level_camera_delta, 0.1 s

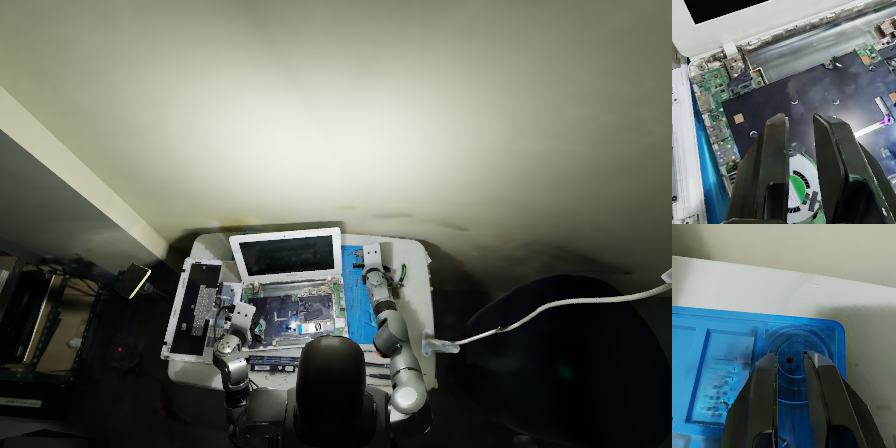R 90 1169 429, -7 60 79, 100 1 8, 12. L -232 1100 232, 27 65 71, 94 -1 -35, 12. Camera 1187, -1 91 42, 100 1 0

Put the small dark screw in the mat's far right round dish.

R498493498500498498499 L500500500500500500499
